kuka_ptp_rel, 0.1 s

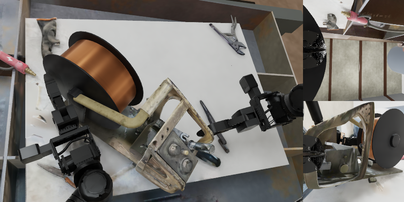R joints -66 -55 88 -73 -99 63 58, 349 -149 177, -20 94 -26, 5 -26 -96, 0. L joints -3 21 -41 -100 117 -64 -10, 524 277 149, 92 39 -6, 5 2 100, 0. Camera 166 195 850, 37 -27 -89, -9 -96 26

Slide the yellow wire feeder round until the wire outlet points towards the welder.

R: PTP_REL {A1 0.55, A2 -0.70, A3 -0.19, A4 -0.82, A5 -0.92, A6 -0.51, A7 -0.80}
L: PTP_REL {A1 -0.49, A2 0.78, A3 -0.67, A4 -0.13, A5 0.97, A6 0.11, A7 -0.30}
